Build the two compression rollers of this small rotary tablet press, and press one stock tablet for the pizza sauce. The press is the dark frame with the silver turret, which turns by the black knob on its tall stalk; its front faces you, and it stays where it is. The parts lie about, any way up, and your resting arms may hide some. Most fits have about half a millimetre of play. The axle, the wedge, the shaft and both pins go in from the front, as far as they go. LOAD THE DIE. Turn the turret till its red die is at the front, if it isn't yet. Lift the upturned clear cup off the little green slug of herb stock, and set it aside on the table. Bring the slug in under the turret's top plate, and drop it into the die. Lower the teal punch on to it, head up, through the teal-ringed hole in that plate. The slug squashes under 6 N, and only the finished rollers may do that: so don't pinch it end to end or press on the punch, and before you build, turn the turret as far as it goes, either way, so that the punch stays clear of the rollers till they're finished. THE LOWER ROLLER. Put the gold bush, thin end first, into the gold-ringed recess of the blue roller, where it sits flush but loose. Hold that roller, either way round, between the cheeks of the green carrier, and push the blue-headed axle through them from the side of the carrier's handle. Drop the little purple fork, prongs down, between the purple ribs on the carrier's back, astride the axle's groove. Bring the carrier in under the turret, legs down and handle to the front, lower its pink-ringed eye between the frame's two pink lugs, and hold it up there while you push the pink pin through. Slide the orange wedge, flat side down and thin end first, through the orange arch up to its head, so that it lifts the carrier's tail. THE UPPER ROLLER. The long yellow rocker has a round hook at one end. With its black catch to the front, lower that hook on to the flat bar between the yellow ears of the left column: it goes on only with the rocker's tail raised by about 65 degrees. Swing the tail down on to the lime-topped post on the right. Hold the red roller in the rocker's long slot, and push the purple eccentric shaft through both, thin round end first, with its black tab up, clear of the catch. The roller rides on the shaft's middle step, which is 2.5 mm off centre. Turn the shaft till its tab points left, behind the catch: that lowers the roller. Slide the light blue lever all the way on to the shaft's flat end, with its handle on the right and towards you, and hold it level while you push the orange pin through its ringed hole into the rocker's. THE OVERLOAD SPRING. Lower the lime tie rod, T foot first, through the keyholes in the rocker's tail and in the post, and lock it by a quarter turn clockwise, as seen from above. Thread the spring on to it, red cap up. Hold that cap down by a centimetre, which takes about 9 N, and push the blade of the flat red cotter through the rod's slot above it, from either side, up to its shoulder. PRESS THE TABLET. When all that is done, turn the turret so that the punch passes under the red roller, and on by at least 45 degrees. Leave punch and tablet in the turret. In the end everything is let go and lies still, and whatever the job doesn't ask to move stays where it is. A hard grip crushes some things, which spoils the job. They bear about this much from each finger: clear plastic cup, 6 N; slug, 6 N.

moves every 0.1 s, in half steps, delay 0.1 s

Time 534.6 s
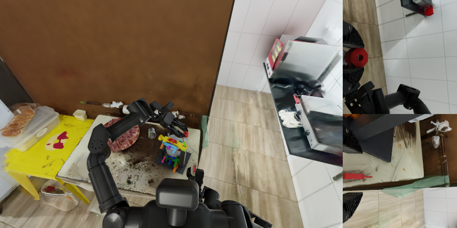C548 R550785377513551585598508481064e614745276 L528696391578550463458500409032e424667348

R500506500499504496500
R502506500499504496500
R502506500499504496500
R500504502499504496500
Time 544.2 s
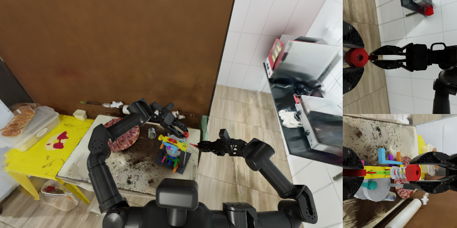C548 R546713382421550537542500591012e640699292 L528697391578550463458500409032e424668348

L498506500
L498504500
L498504500
hold
hold
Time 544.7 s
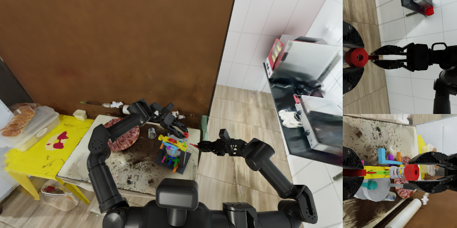C548 R546713382421550536542500591012e640699292 L528698391578550463458500409032e423668348

hold
L500502500
L500506500
L500508500
L498518500
L500526500
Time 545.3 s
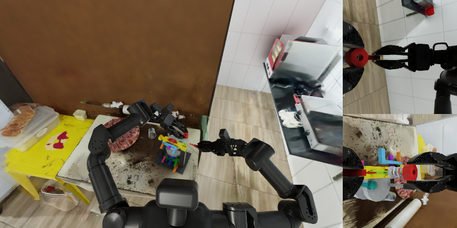C548 R546713382421550536542500591012e640699292 L528699391578550463458500409032e423669348

L500522500
L500520498
L500520500
L498522500
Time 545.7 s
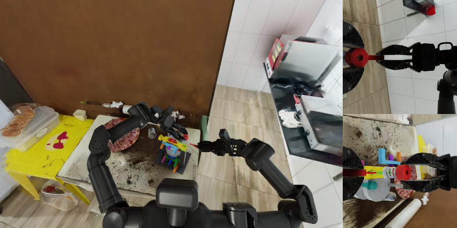C548 R546713382421550536542500591012e640699292 L528704391578550463458500409032e423671348

L500520500
L500518500
L500518498
L500516500
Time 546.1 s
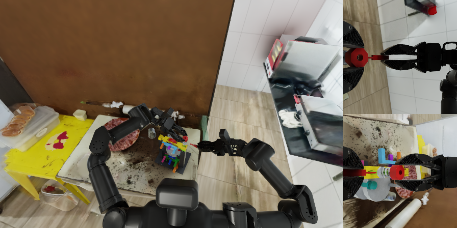C548 R546713382421550536542500591012e640699292 L528708391578550463458500409032e422673348

L500514500
L500512500
L500512500
L500512500
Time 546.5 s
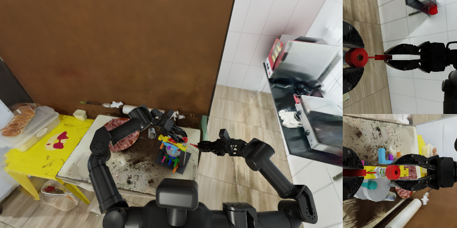C548 R546713382421550536542500591012e640699292 L528710391578550463458500409032e422674348

L500510500
L500508500
L500506500
L498506500
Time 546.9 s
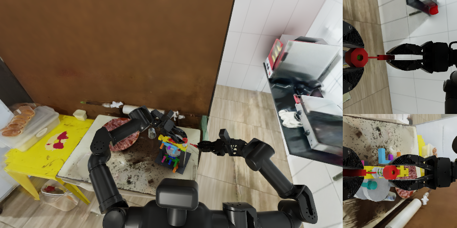C548 R546713382421550536542500591012e640699292 L528712391578550463458500409032e422675349

L498506500
L500506500
L500506500
L500506500
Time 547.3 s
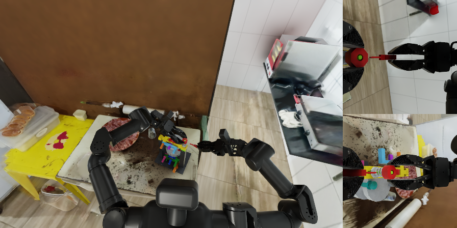C548 R546713382421550536542500591012e640699292 L528713391578550463458500409032e422676349

L500506500
L500506500
L500506500
L500506500
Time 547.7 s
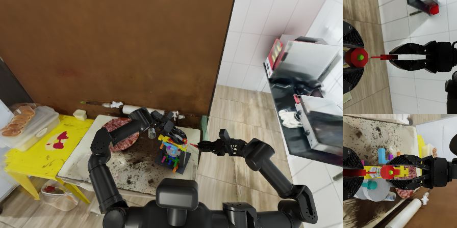C548 R546713382421550536542500591012e640699292 L528715391578550463458500409032e422676349

L500506500
L500506500
L500506500
hold
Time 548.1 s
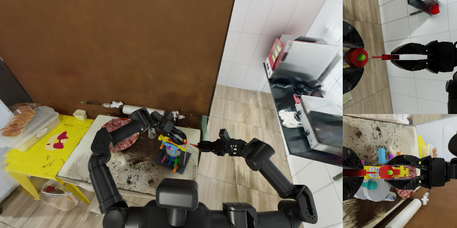C548 R546713382421550536542500591012e640699292 L528716391578550463458500409032e422677349

hold
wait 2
L500504500
L500508500
L500510500
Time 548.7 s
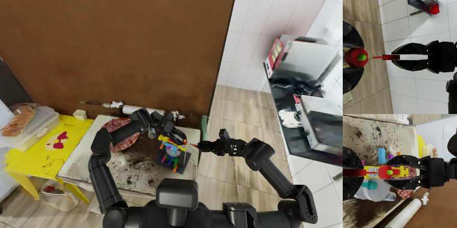C548 R546713382421550536542500591012e640699292 L528716391578550463458500409032e422677349

L499510498
L498512500
L498514500
L498516500
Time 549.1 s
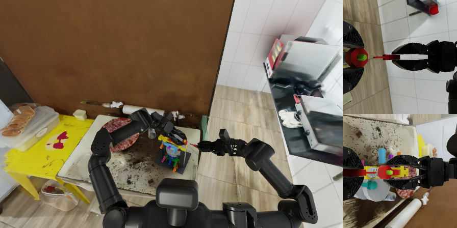C548 R546713382421550536542500591012e640699292 L528717391579550464458501409032e422677349

L498516500
L498518500
L498518500
L498518500
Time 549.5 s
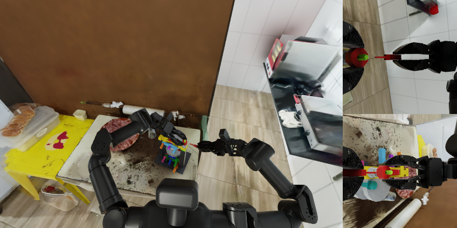C548 R546713382421550536542500591012e640699292 L528718391579550464457501410032e422678349

L498516500
L496518499
L497520497
L497520497
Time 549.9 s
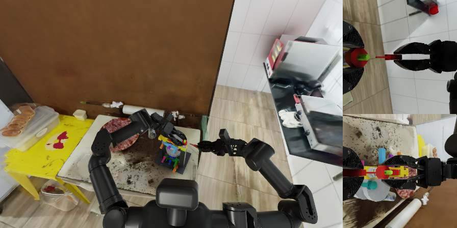C548 R546713382421550536542500591012e640699292 L528718391579549464457501409032e422678349

L497520497
L497520497
L497518497
L497518497
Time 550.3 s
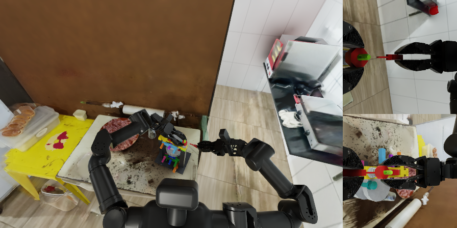C548 R546713382421550536542500591012e639699292 L528719391579549464458502409032e421679349

L497516497
L497516497
L497516497
L499516498
L497516497
L496516499
L497516497
L496516499
L497516497
L496516499
L497516497
R491500504 L496516499
R482498508 L497516497
R480498508 L496516499
R486496509 L497516497
R488498507 L496516499
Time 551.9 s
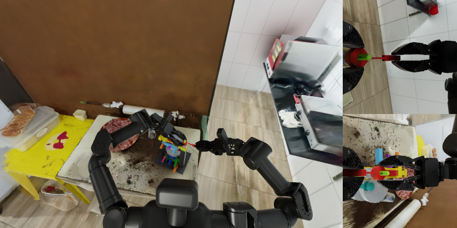C548 R543713383421550536542501591012e638701296 L528719391579549464458502409032e421679349

R490498508 L496516499
R490500506 L496516499
R492500506 L497516497
R493500504 L497516497
